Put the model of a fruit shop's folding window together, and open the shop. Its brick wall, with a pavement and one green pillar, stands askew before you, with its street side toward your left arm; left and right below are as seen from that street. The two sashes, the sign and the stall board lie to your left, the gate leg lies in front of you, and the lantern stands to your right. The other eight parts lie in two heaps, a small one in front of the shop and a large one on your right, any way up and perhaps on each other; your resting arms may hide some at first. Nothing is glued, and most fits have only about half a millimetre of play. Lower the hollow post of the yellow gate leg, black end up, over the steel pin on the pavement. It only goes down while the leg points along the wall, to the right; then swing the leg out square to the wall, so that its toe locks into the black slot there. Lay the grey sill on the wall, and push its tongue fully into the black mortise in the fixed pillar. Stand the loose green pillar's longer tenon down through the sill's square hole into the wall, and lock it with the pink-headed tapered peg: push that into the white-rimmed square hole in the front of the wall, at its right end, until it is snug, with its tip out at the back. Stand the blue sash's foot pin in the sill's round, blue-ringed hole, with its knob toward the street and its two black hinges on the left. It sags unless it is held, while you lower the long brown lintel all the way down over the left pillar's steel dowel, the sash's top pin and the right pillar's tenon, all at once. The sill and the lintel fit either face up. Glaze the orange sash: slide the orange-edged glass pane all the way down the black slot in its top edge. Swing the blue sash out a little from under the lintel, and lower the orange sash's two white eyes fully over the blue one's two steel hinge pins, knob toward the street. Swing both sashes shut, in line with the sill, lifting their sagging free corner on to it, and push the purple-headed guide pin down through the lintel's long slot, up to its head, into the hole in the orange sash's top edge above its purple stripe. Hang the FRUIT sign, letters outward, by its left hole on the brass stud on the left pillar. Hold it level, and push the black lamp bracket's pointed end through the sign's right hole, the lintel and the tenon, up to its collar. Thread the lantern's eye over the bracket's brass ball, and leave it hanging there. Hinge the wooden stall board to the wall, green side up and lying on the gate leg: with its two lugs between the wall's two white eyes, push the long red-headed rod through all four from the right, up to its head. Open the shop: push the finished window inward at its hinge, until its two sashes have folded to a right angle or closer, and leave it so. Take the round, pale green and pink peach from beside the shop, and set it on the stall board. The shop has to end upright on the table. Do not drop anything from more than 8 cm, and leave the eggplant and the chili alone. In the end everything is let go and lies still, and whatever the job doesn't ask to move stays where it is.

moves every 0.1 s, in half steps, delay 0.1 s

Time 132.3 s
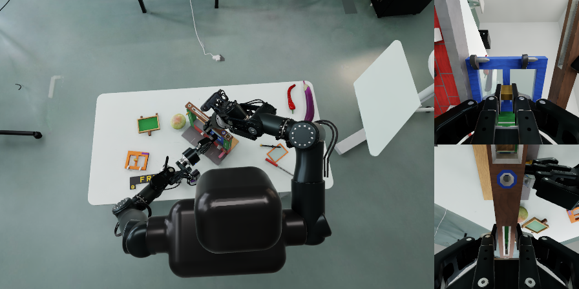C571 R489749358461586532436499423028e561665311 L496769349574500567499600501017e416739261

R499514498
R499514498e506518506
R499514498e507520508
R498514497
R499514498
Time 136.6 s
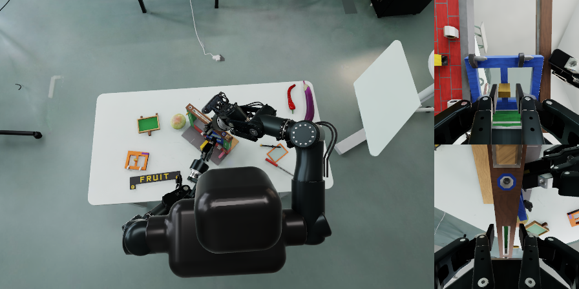C571 R490750357461587532436500423040e563667312 L493768344545500589498600501029e423745246

R558462504503490489500 L446492483502508515500
R544480505502494492500 L464496490502506511500
R547496505503492489540 L472500495504506514500
R562506503503486485540 L474502494504510519500
R574506508503488485530 L467502496503512521500
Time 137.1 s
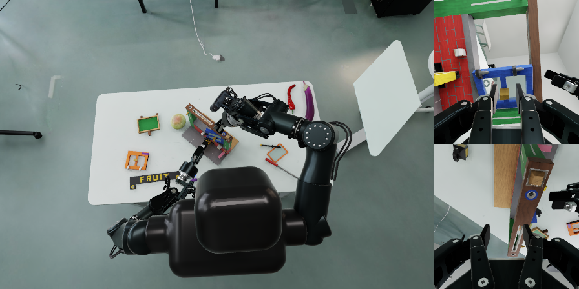C571 R500744357466589531443506418052e569661309 L484767340549503587489599503029e413741243

R572510505503488485512 L469502495503514521500
R573514502503488485500 L469502495506514522500
R572518500502488483500e516482488 L469504495506512522500
R547510501501492490500e503482489 L482502497504508514500
R544510500503492489500 L482502497502510515500
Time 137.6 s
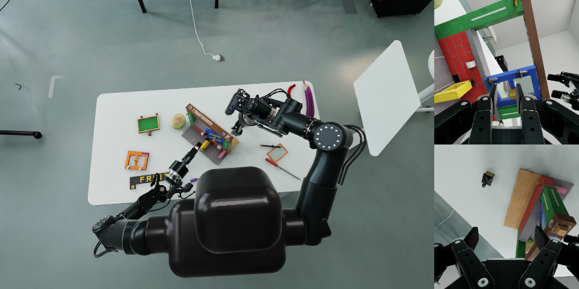C571 R520748359476593529455516412083e576658306 L476769339558511581470595509029e402733245

R560518496504490486500 L478504494502512520500
R569524492503488485500 L469504495503512521500
R544514496499492491500 L482500497501510513500
R543516494499494491500 L480500498502510515500
R559522494503490489500 L476502495502512520500
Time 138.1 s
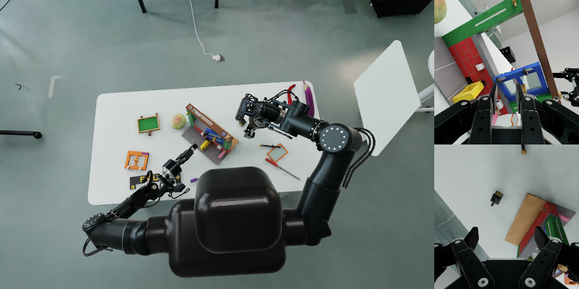C571 R533752358483594529465522409083e579657304 L472770337563519575458590513029e397727247

R569528488503488485500 L470506496503514521500
R543518491501494490500 L480502498503510512500
R541518490500494493500 L478502499501508513500
R557524490503490489500 L476504495499512519500
R569530483501490486500 L470502496501514522500
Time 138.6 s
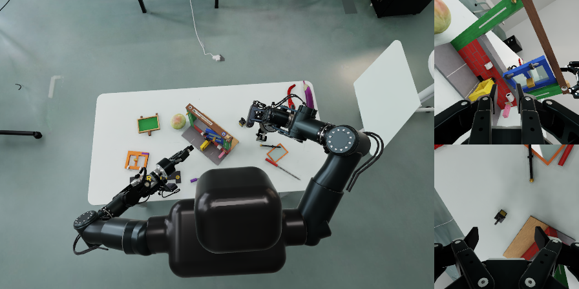C571 R544756356489595531474527407083e584657303 L467771336567527569448584518029e393721248

R541520488499494491500 L481500499503510512500
R541520490499494491500 L480502498502510515500
R556526489502490487500 L474506494500516521500
R560530484500490488500 L468502497500516521500
R557528483501490490500 L464504498502516524500
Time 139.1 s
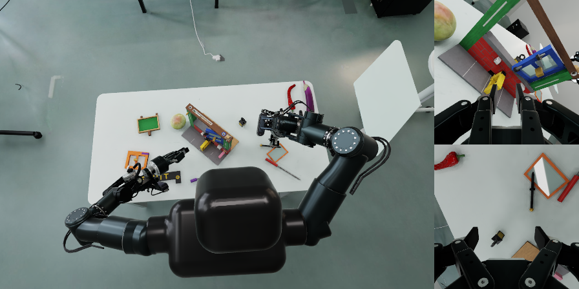C571 R560763353497595532486531406083e588657301 L461773334570539560437573526029e389714251

R562530483502490487500 L460506495501520530500
R543522487499494491500 L469502499499514519500
R515510494 L469500502501514518500
L462508494500522528500
L452506497500524532500
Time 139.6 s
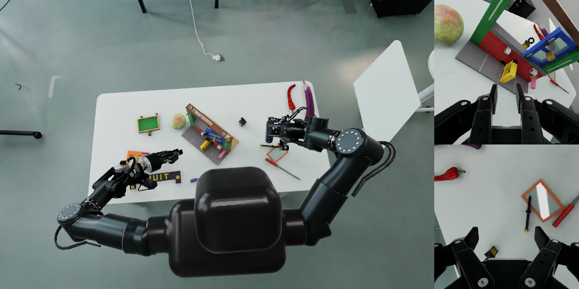C571 R569768350502595532493532406083e591659300 L453775333569553548429559537029e386707254

L453502499501524530500
L453502499500524528500
L454504501500524528500
L454504501500526528500
L456502500498526529500
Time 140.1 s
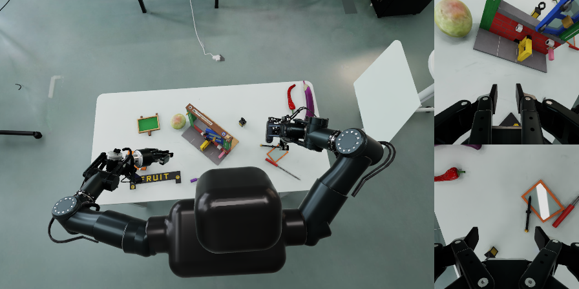C571 R569768351502595532493532406083e591659300 L442778331562571532426540554029e386700259

L457502502498526529500
L457500502499528526500
L460502502501528525500
L461502504501528525500e513440550
L463502503498528524500e526412568
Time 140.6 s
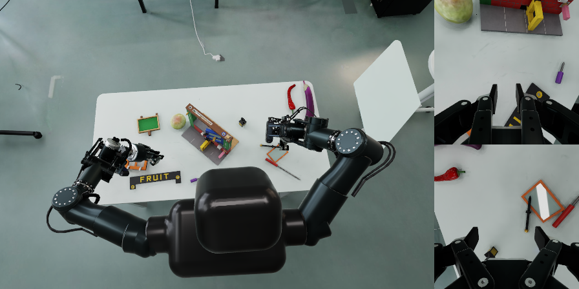C571 R569768351502595532493532406083e591659300 L431780329549586516434524571029e388694267

L453498506500530528500e540402576
L449494511502534531500e554406577
L446494510502536531500e563420572
L449494511503536529500
L457496509502534527500
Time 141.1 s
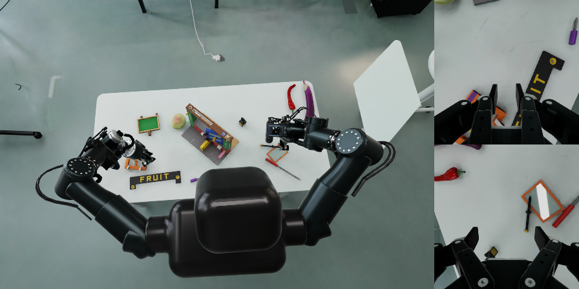C571 R569768351502595532493532406083e591659300 L421782328531595504452513587029e398676283

L461502504501532525500
L463504503500532523500
L464504502500532521500
L464504502500532521500
L462504501503532521500
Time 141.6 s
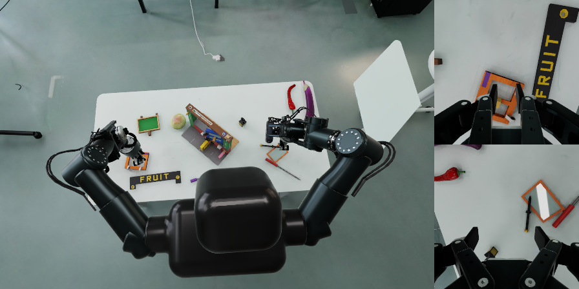C571 R569768351502595532493532406083e591659300 L410783328510599498478505597029e407671291

L463504503503532521500e532486519
L468506500502530520500e534488519
L468508500502530520500
L483506498501516509500
L492512498500508504500
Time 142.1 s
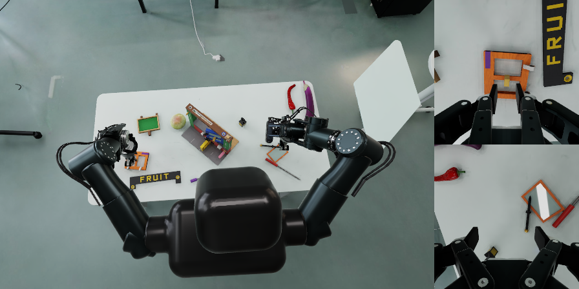C571 R569768351502595532493532406083e591659300 L401785329492600500504500600029e412670294

L490518499501510506500e519508512
L489518497501510506500e521508516
L495514496499506503500
L498514497
L500514500
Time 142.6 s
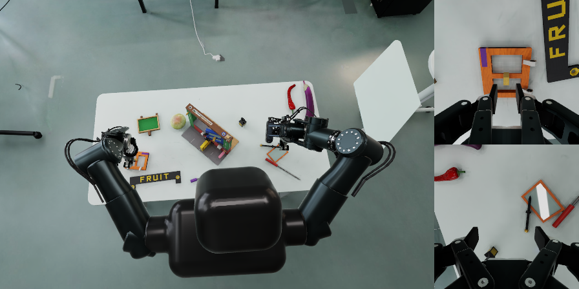C571 R569768351502595532493532406083e591659300 L399788328488599502511500599029e415671296

L501516502
L501516502
L500510500e514506508
Le513500506
hold
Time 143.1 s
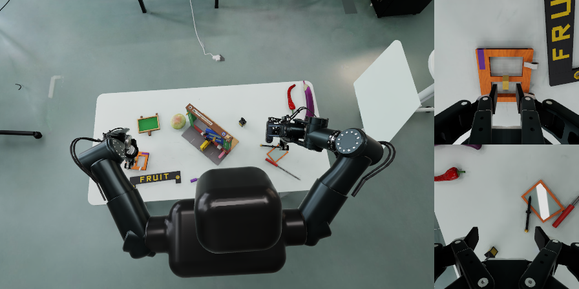C571 R569768351502595532493532406083e591659300 L398792328488599501511500599029e416674298

hold
hold
L501510502
L499522503
L499526498499500503500
L501520497
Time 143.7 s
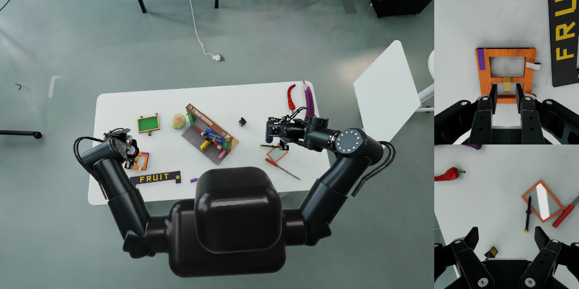C571 R569768351502595532493532406083e591659300 L398794329487599502511500599029e417676299

L502516499
L500516500
L502516499
L502516499
L502512499
